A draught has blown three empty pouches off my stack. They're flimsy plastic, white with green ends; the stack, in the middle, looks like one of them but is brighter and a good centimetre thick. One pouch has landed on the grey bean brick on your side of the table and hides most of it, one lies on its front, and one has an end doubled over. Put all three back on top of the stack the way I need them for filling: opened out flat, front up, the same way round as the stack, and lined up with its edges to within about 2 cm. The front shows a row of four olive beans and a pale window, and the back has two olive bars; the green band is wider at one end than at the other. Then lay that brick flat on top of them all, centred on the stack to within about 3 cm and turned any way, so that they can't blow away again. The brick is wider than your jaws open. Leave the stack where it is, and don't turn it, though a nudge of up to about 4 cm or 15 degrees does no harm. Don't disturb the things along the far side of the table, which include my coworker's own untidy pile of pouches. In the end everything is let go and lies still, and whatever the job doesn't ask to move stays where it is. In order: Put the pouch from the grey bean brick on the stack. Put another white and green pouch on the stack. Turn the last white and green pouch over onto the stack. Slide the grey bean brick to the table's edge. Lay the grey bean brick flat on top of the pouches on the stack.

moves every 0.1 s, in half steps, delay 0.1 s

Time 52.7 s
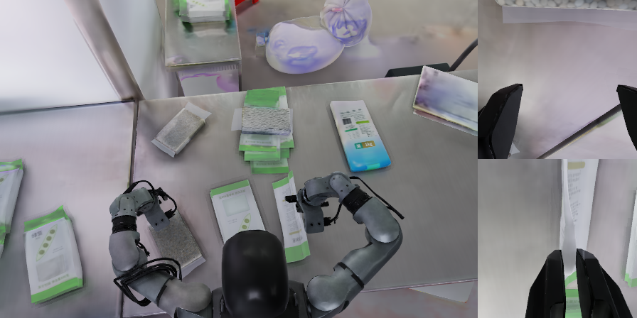C563 R542723322490599503401491489008e577669292 L429738331493596525416508447064e436685279

R462470505499494510493e487504514
R479480503499498507493
R492490502
R494494501
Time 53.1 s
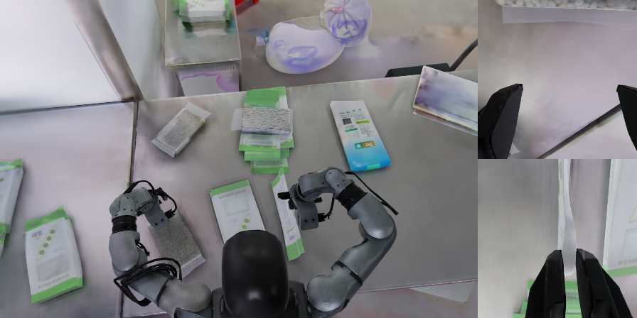C563 R537719323487599502402487485008e575669294 L429738331493596525416508447064e436685279

R494494501
R494494501
R496496500
hold
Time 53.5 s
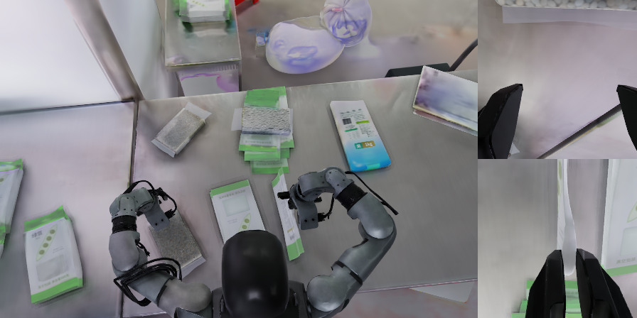C563 R536719323486599502402487485008e575669294 L429738331493596525416508447064e436685279

hold
hold
hold
R473502506498492508493
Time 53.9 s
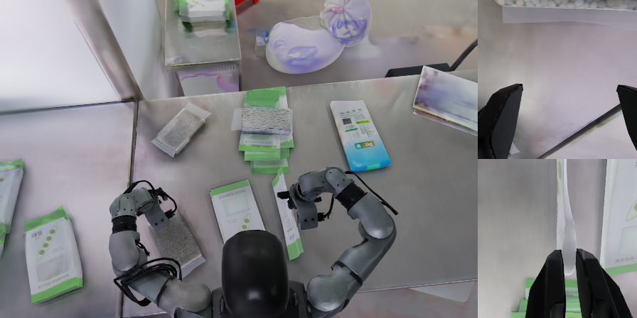C563 R536719323486599502402486485008e574669294 L429738331493596525416508447064e436685279

R445504512498486517493
R430502514497486520493
R435498511497488520493
R435492502498492517493
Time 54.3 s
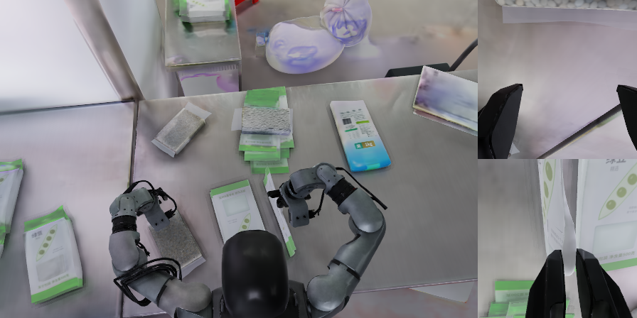C563 R526719324476597498405476478008e570671298 L429738331493596525416508447064e436685279

R436488497499494514493
R435486490499498510493
R431484483499498510493
R433494482499500507493
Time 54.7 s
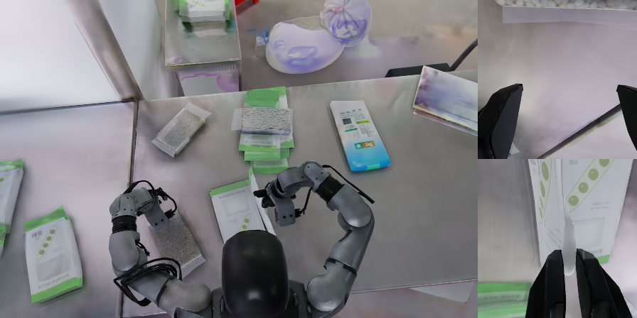C563 R515718323468595495409468475008e564673301 L429738331493596525416508447064e436685279

R435506481e471518514
R436516483e467524514
R438522487
R444530490
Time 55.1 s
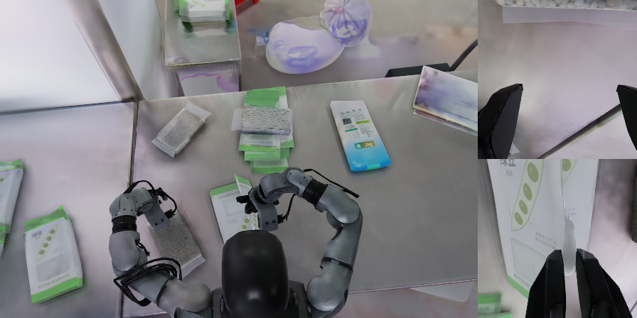C563 R503719319466594493410465475008e559675304 L429738331493596525416508447064e436685279

R449536490
R454544491
R458550491
R463556495
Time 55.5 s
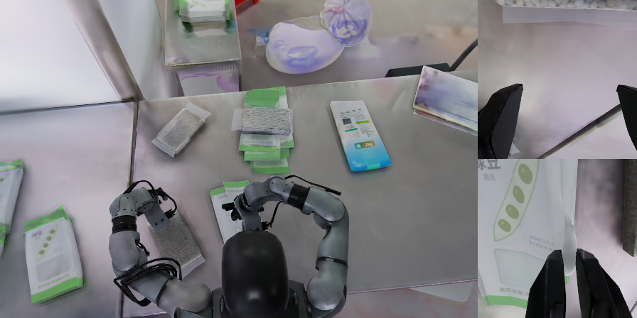C563 R494725316466594493410465474008e553679305 L429738331493596525416508447064e436685279

R468556500
R480538502
R489534504
R489534501
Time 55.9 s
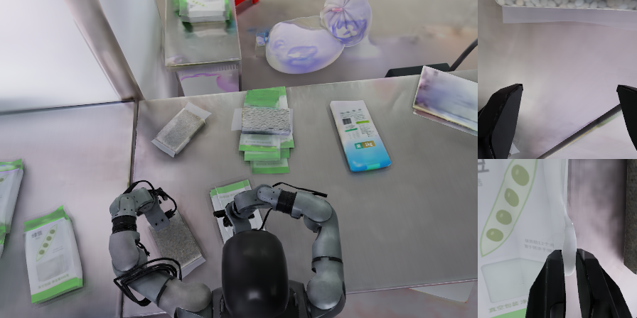C563 R487734314466594494410465475008e547685305 L429738331493596525416508447064e436685279

R488536500
R492524502
R495522503
R497520502
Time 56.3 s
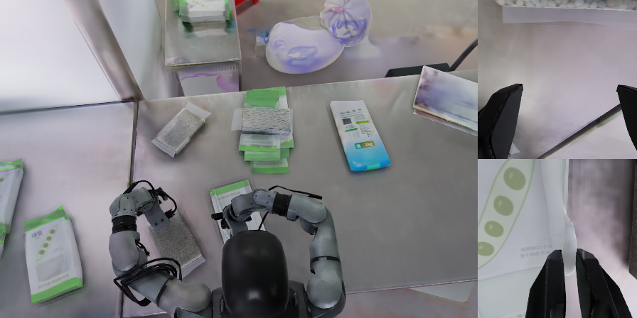C563 R485739314466594494410465475008e545687305 L429738331493596525416508447064e436685279

R498522501
R501520502
R503522501
R501520502e495518496
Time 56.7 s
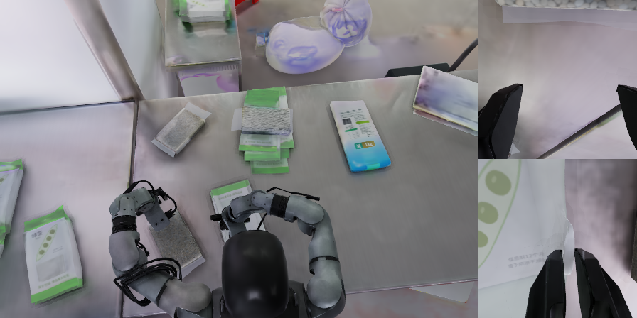C563 R484742314465594494410465475008e544689305 L429738331493596525416508447064e436685279

R498518501
R500512500
R500508500
R502506499
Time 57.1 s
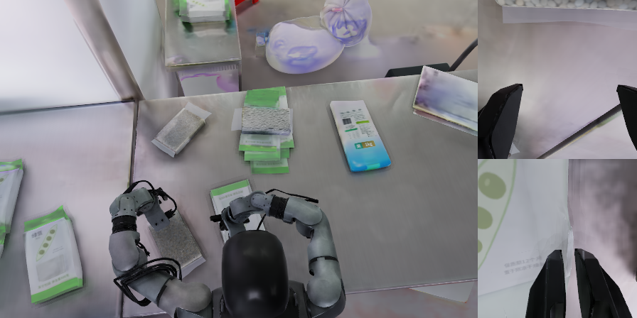C563 R484743314465594494410465475008e543690304 L429738331493596525416508447064e436685279

R502506499
R502506499
R502506499
R502506499
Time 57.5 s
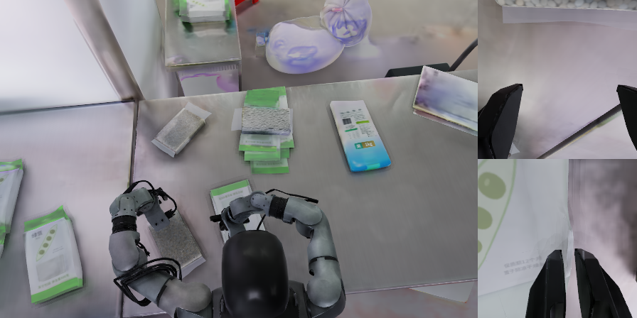C563 R484744314465594494410465475008e543691304 L429738331493596525416508447064e436685279

R502504499
R502504499
R502504499
R502504499
R502504499
R502504499
R502504499
R503502498
R503502498
R502504499499500498514 L502512499500502500500
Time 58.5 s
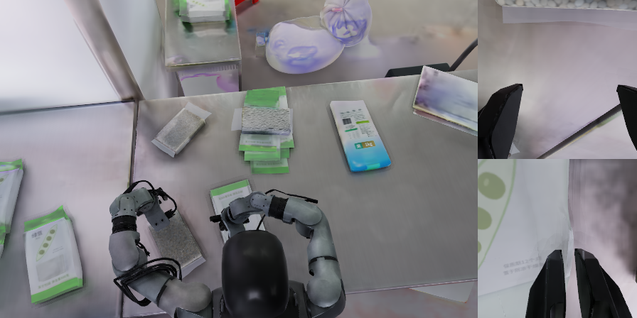C563 R483744314465594495410465474008e543691304 L429738331493596525416508447064e436685279

R503504501499500498513 L503524498
R503502501500500500509 L501534497
R498494501 L503536498
R496494497 L502536499501502502500
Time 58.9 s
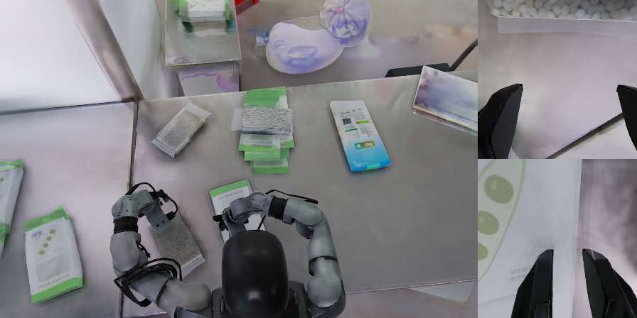C563 R485745314467594495409467475019e543691304 L430742331494596526415509447064e436686278

R495494498 L502528499
R498486501 L505526493
R501478502 L508526486
R502472499 L511528483498502501500
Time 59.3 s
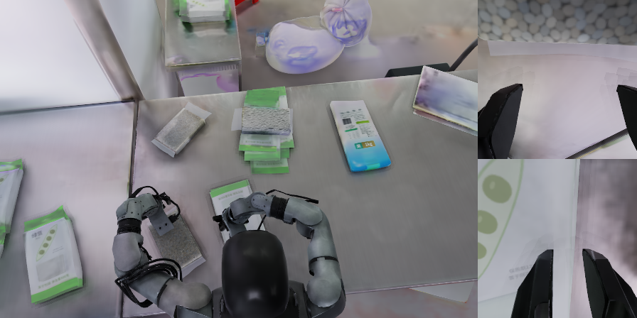C563 R484745314466594495409466475019e543691304 L431747331494596526415508448064e436688278

R499472498 L510518490
R504472500 L516510487499506498500
R510468501500500500500 L520504482499512498500
R513466502 L525502479497516499500
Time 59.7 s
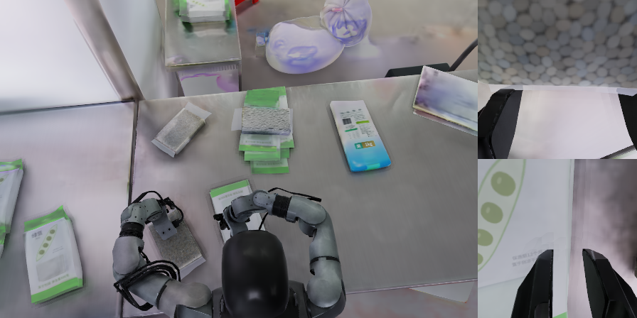C563 R486740314466594495409466475019e545689305 L433750328494597525413508450064e435689276

R509470500499500498500 L525502484496514497500
R514480501 L523504483496514497500
R522486502501502497500 L520504482494514497500
R529490502503502496500 L522506481494518497500
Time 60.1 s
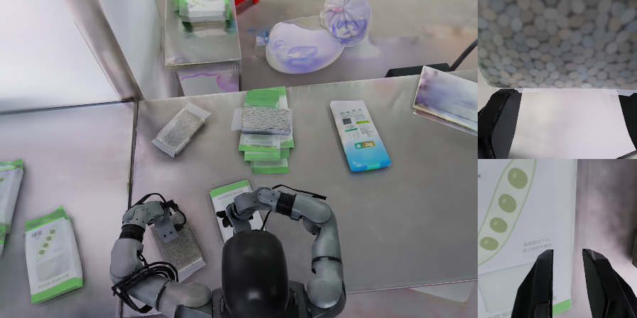C563 R489736315468595496409468476019e548687305 L437750326497597526410509457064e434688274

R530492500500502496500 L521506479493518499500
R531492499500504496500 L522506481493518499500
R525494500 L515506482493514499500
R524496498499502498500 L514506481493514499500
